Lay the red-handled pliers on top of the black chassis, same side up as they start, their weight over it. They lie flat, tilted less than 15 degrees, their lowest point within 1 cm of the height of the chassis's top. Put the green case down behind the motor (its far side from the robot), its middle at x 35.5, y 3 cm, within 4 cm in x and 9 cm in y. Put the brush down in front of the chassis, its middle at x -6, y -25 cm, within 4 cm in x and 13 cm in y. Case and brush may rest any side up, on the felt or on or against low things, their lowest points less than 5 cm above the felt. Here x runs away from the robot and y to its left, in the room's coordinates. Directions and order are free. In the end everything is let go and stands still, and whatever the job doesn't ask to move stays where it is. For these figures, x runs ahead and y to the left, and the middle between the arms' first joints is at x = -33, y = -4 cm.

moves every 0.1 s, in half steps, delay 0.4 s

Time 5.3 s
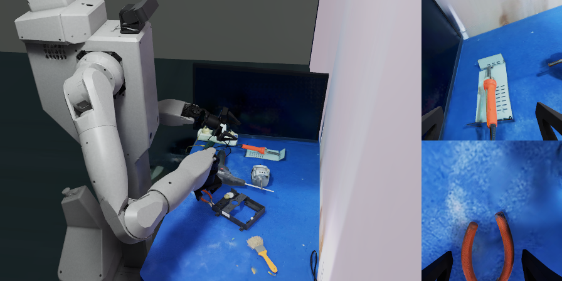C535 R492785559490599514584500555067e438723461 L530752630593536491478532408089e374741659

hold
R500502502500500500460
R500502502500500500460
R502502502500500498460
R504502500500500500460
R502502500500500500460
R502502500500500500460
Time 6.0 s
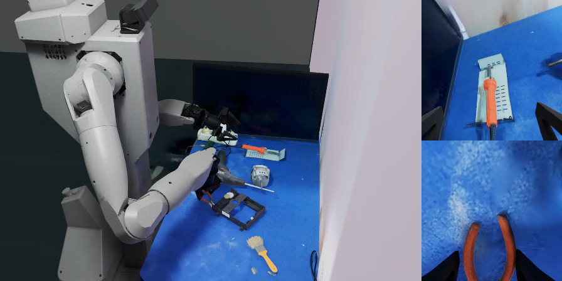C535 R492785559490598514584501555050e438723461 L530752630593536491478532408089e374741659

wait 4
R502494500509500505490
R502488500517500510490
R500478498530502519490
R495470492535500527490
R487478495526500519490
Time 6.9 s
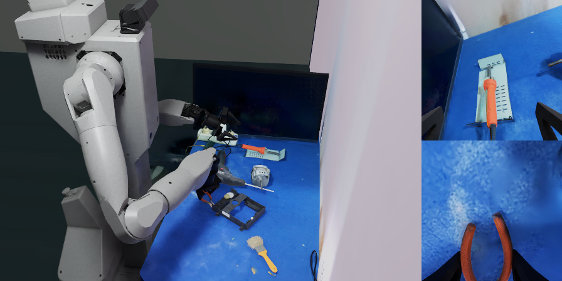C535 R492785559489598515583501555047e438723461 L530752630593536491478532408089e374741659

R481490506513500511490
R472494519507498505490
R467494530505498506490
R467474528494498499490
R474454523483498492490
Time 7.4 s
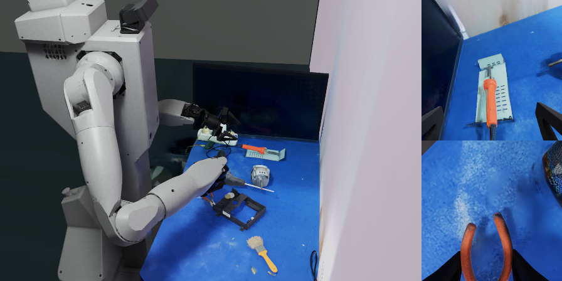C535 R493780559477590537584499554047e435722458 L530752630593536491478532408089e374741659

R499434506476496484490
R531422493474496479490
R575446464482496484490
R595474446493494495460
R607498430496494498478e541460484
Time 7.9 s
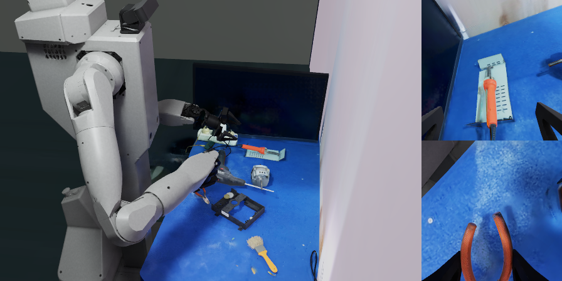C535 R485777564478593531584502555047e435722458 L530752630593536491478532408089e374741659

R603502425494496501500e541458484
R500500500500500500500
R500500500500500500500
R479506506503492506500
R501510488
